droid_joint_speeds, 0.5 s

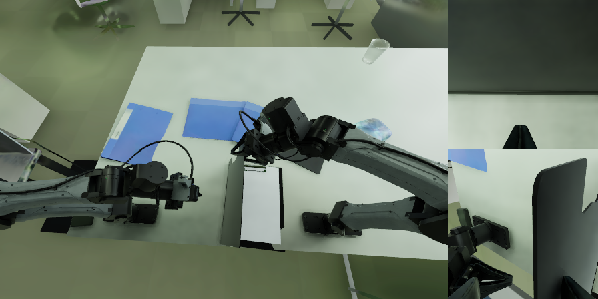R joints 56 80 71 -39 -23 68, 160 -27 232, 4 73 -68, -5 -68 -73, 49. L joints -76 47 33 -26 7 14, 48 102 157, 7 -77 -64, -99 0 -10, 0. Camera -85 -1 727, 46 4 -89, 5 -100 -2

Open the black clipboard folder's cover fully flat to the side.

[0.00, 0.00, 0.00, 0.00, 0.00, 0.00, 0.49, 0.33, 0.10, 0.05, 0.00, 0.36, 0.07, 1.00]
